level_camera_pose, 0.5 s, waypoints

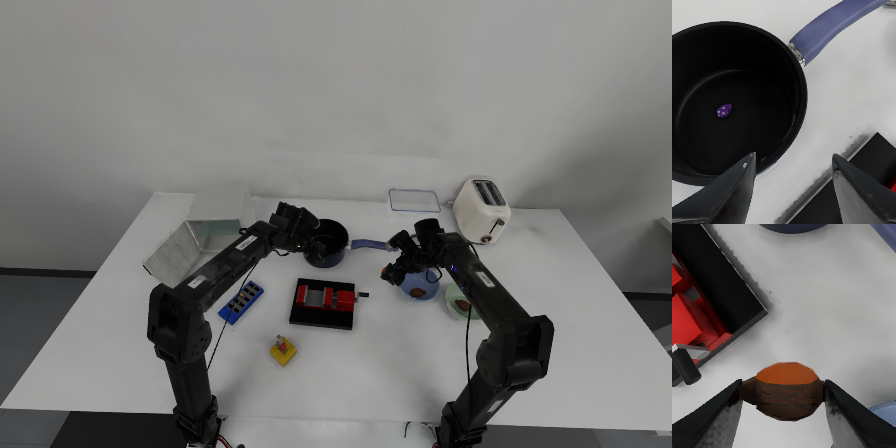R 179 697 452, -49 84 23, 66 18 73, 46. L -34 667 520, 52 74 43, 67 -4 -74, 44. Camera 824, 2 73 68, 100 -3 0
R545674363451584523566518573046 L491667380552574543567496426044

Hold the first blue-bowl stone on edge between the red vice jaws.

R522670357426567506522516596039 L489658350568571516516506402044
